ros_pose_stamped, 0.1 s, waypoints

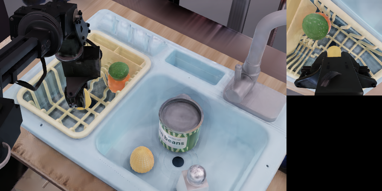R 305 126 65, 0 0 -100, -84 -54 0, 27. Camera 28 -172 571, 51 33 -79, 54 -84 0
pose: {position: {x: 0.3054, y: 0.1260, z: 0.0653}, orientation: {x: -0.878, y: 0.478, z: 0.000, w: 0.001}}
gripper: {position: 0.0267}

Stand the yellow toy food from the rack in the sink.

pose: {position: {x: 0.3065, y: 0.1243, z: 0.0673}, orientation: {x: -0.878, y: 0.478, z: -0.002, w: 0.002}}
gripper: {position: 0.0203}
